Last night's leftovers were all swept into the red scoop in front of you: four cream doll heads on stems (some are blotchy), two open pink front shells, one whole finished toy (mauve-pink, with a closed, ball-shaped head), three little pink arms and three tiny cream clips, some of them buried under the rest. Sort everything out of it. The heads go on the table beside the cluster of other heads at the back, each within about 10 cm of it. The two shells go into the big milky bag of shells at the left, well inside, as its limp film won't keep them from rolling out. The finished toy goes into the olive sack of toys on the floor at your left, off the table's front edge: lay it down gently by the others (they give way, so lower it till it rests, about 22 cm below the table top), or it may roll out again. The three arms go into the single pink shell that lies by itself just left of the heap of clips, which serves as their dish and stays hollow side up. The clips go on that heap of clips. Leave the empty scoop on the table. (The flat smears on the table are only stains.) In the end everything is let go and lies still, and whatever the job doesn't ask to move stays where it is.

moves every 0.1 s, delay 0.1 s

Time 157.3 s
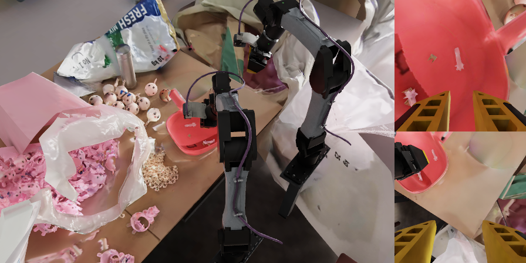C553 R544730495460591498515508599055 L502770468461585535496461592023

L480516505500496505500
L485513503499497505500
L485513501498497505500
L485514499498497505500
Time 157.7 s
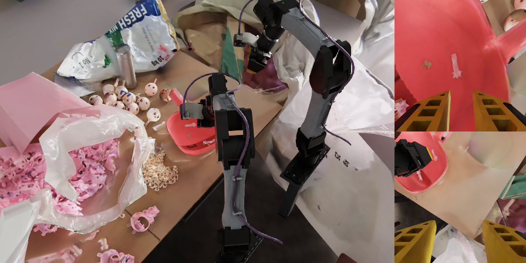C553 R544730495460591498515508599055 L500771470460584536495458591023

L485515499497497505500
L487514497497497504500
L491510497497498503500
L495503499
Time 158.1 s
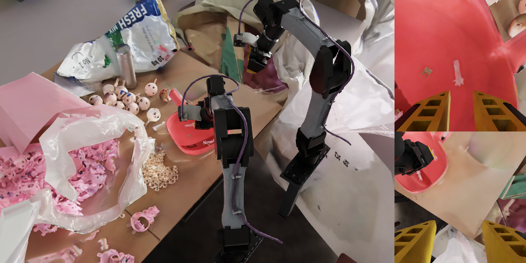C553 R544730495460591498515508599055 L497774470457584534494460591023

hold
hold
hold
hold
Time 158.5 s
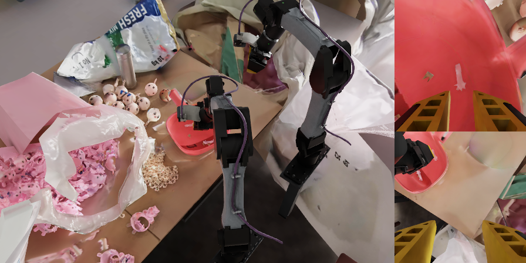C553 R544730495460591498515508599055 L496775470456583533494460592023

L496506499500498500500
L492512497500495500500
L490516498500495500500
L490517499500496499500
L492515501500497499500
L493514503
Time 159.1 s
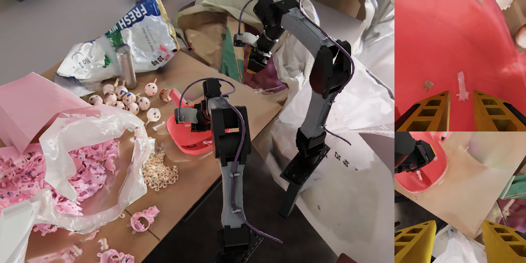C553 R544730495460591498515508599055 L493779470454583531492461592023

L495513504
L495512505
L497507504
L498504503
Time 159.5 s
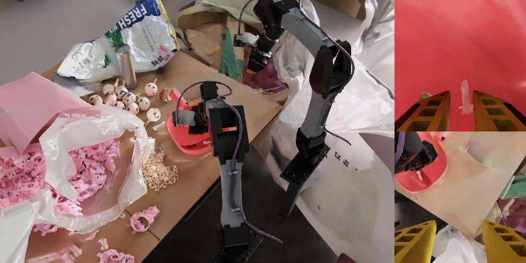C553 R544730495460591498515508599055 L491782471454583531491461592023

L499504501
L500504500
L501504499
L501504499
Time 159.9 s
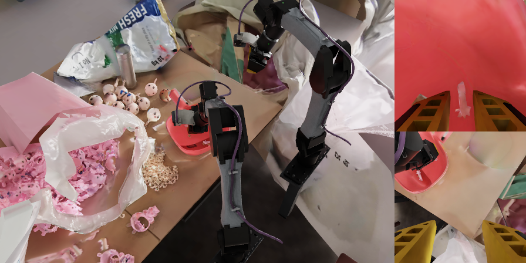C553 R544730495460591498515508599055 L490782471454583531490460591023

L501504499500500499477
L501504499500500499477
L501503499500500499492
L501503499500500499492
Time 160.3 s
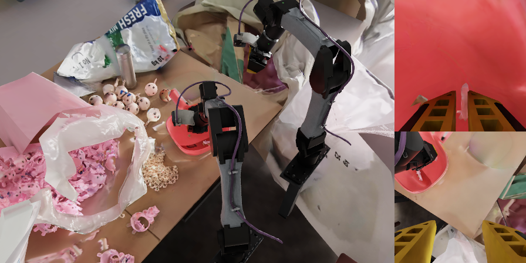C553 R544730495460591498515508599055 L490783472454583531490460591009

L502503499500500499492
L501503498
L502503498
L502503498
L502503498
L502503498
L502503498
L501503498
L501503498
L502503498
L502502498
L501503498
L502503498
L502502498
L506494495
L510485492
L511469490
L511452489
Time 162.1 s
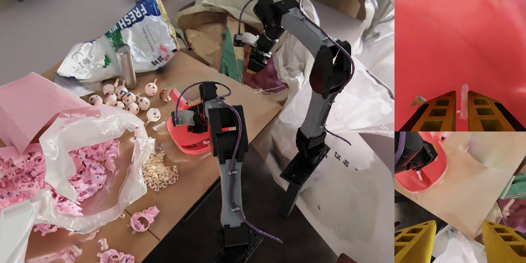C553 R544730495460591498515508599055 L490783471454583532489459591009

L510436491
L510422496
L509424502504501501492
L509434501504501501492
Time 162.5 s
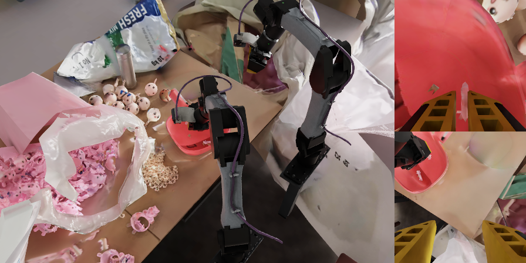C553 R544730495460591498515508599055 L491774469455585528488463592009

L508453497
L508466496
L508470498
L507469501503501502492
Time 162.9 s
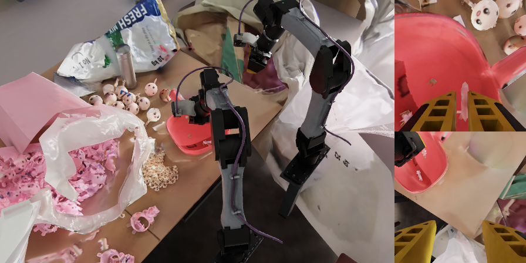C553 R544730495460591498515508599055 L491767468455585528488464592009

L507468503504501502492
L505469504505501502492
L501476503504500502492
L498488500
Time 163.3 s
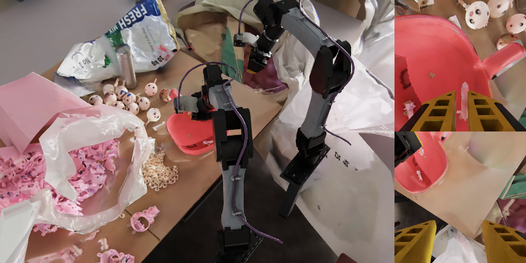C553 R544730495460591498515508599055 L494761469455584531490461591009

L497500499
L498506498
L498505499
L498505499
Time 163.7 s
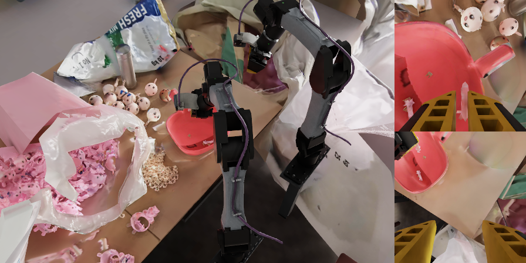C553 R544730495460591498515508599055 L494758469455583532490460591009

L499505500
L499505500
L500505500
L500506500
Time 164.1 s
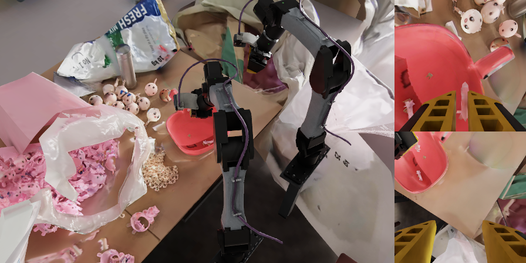C553 R544730495460591498515508599055 L493758469454583531490460591009

L500505500
L500505500
L493506484497506499492
L486507467495511498492
L477505445494519498492
L468490437498525497492
L465480437502530497492
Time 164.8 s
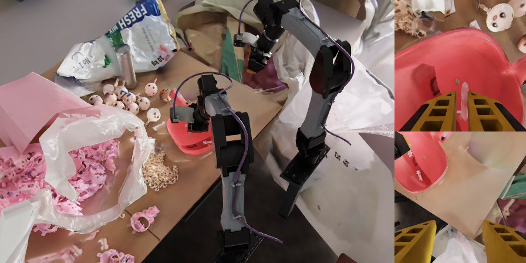C553 R544730495460591498515508599055 L489766454458587524496472596009

L469481442503535497492
L473488442502538497492
L476494441501540497492
L478495439500541497492
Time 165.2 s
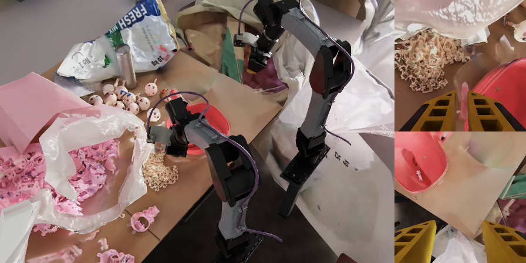C553 R544730495460591498515508599055 L475763428468590529516475595009

L480495438500542497492
L483497435500542497492
L487500432500541496492
L490502432502540496492
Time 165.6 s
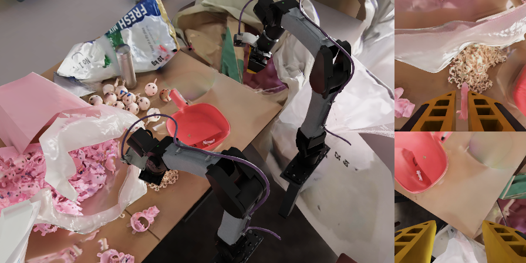C553 R544730495460591498515508599055 L462763404479593532540479589009

L490502434504539496492
L490504446506536496492
L491506456507533497492
L500510479508526498492
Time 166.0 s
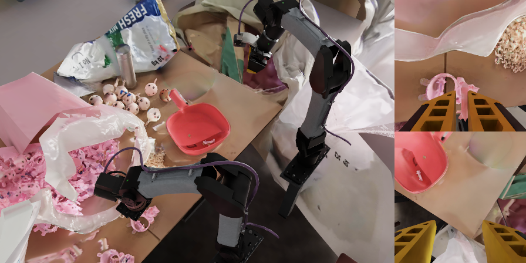C553 R544730495460591498515508599055 L454766378492594532560479577009

L506514497508518499492
L508512508508512500492
L507512510509508499492
L505513510508505499492
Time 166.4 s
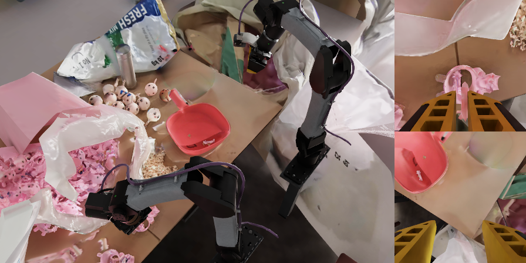C553 R544730495460591498515508599055 L453771372498595533571479567009

L504514510508504499492
L504513510508503500492
L503513510508502500492
L503508510508502500492
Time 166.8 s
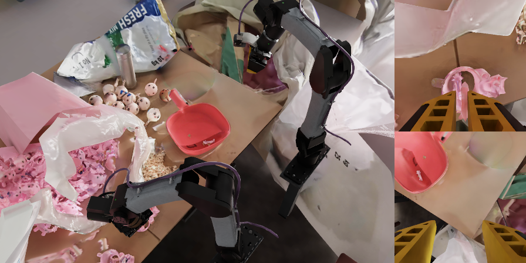C553 R544730495460591498515508599055 L454775373499594533572478566009

L502504510508502500492
L503501510508502499492
L504500510508502499492
L505501510508502498492
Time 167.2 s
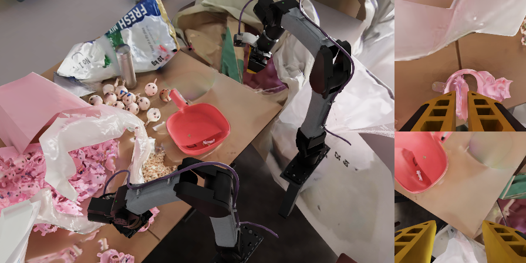C553 R544730495460591498515508599055 L453777373498594533572479566009

L505500510508502499492
L505500508507502498492
L504499506505501499492
L502499504504501499492
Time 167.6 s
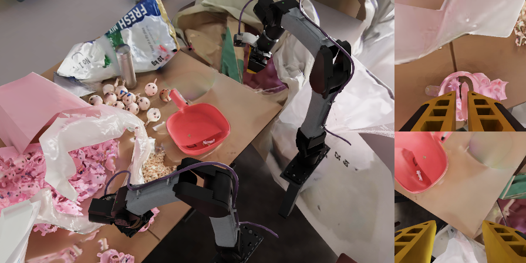C553 R544730495460591498515508599055 L454777374499593537573475564009

L501499502
hold
hold
hold
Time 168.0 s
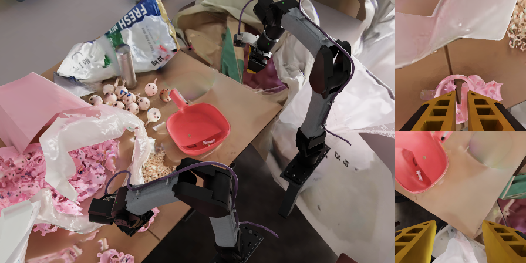C553 R544730495460591498515508599055 L455777376500592540574473562009

hold
L500500499499499500514
L500500499499499500511
L500500499499499500508
hold
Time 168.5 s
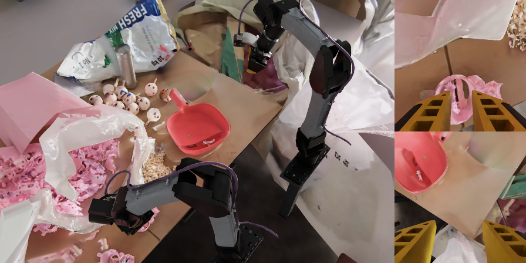C553 R544730495460591498515508599055 L455777376500592540574473562020

hold
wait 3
L500485496
L501469494
L507461505499512502500
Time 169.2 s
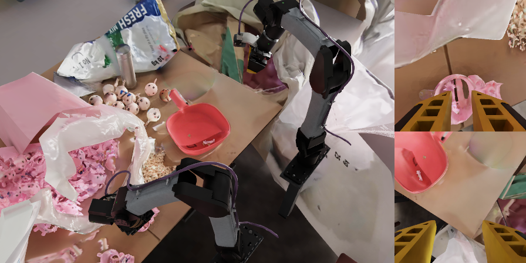C553 R544730495460591498515508599055 L455776376501592540573472562019

L510456517499523505500
L519460530499534506500
L527466538498540505500
L530470539498542505500
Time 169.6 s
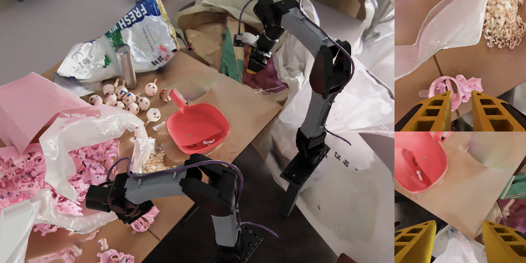C553 R544730495460591498515508599055 L457767381506592539585475547019

L528471538498542505500
L527475537499541505500
L528479538501541504500
L529487538503541501500
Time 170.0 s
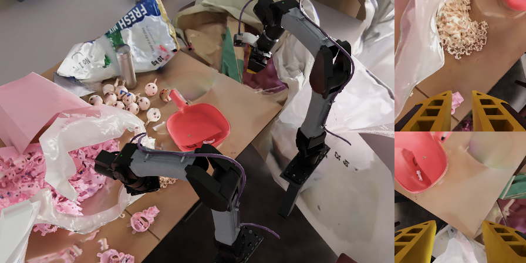C553 R544730495460591498515508599055 L464758396515592535598481508019

L529492538505541499500
L529495540507541498500
L531494543510541498500
L532493545511542497504
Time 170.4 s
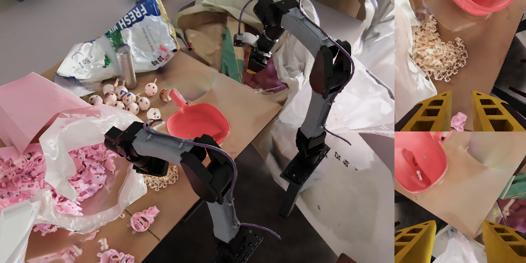C553 R544730495460591498515508599055 L471757409527592529593483468019

L533493546512542496500
L532493546512542496500
L534494544511542495500
L535493543511542495500
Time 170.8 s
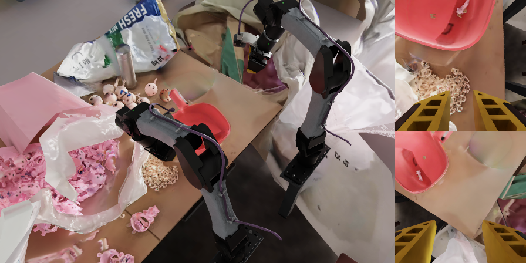C553 R544730495460591498515508599055 L478757425538589525572489432022

L535493541510542495500
L537497541510540494500
L538501540509538493500
L543518535506529493500
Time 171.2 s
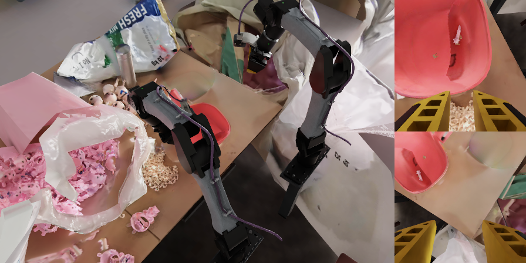C553 R544730495460591498515508599055 L485757442545587518539498408022

L546532531504522492500
L546538519501513493500
L540540514502507495500
L530534509502503496500
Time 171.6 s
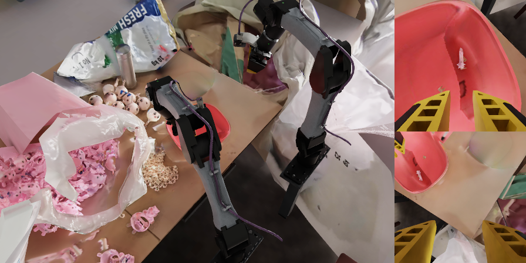C553 R544730495460591498515508599055 L498767450552585509518499402022

L521525510503500497500
L512511512505499498500
L509504509504499498500
L508499506503500498500
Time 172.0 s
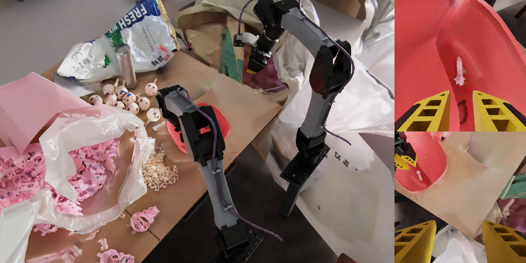C553 R544730495460591498515508599055 L503776451553585508517499401022

L509496504502500497500
L509496503501501497500
L510496502501501497500
L509496501
